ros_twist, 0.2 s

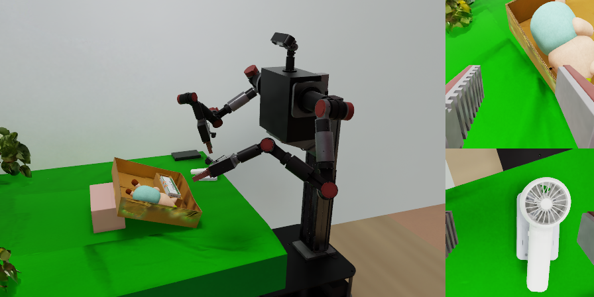R 310 -258 161, -27 9 -96, 31 95 1, 70. L 552 317 272, 83 -32 -45, -46 -86 -23, 42. Camera 946 1677 905, -32 -88 -34, -94 34 0

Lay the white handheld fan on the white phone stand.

right_twist: {linear: {x: 0.003, y: -0.014, z: 0.016}, angular: {x: 0.00, y: -0.01, z: -0.02}}
right_gripper: {position: 0.070}
left_twist: {linear: {x: 0.000, y: 0.000, z: 0.000}, angular: {x: 0.00, y: 0.00, z: 0.00}}
left_gripper: {position: 0.042}
